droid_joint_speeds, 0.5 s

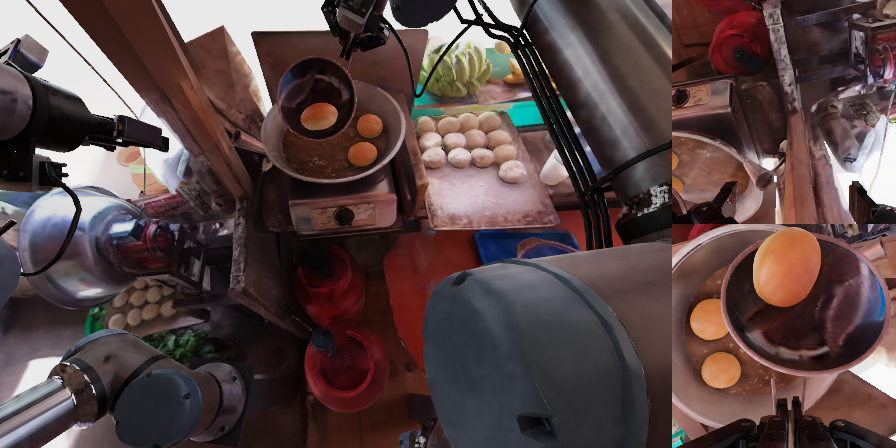R joints 104 -70 63 -105 -78 32, 661 49 408, 32 27 -91, 20 92 35, 5. L joints 71 -127 112 -103 -82 -16, 373 355 427, 50 -3 -87, 1 100 -3, 88. Camera 85 -12 759, 46 10 -88, 11 -99 -5

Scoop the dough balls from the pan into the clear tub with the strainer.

[-0.08, -0.03, 0.07, -0.02, -0.04, 0.00, 1.00, 0.00, 0.00, 0.00, 0.00, 0.00, 0.00, 0.00]
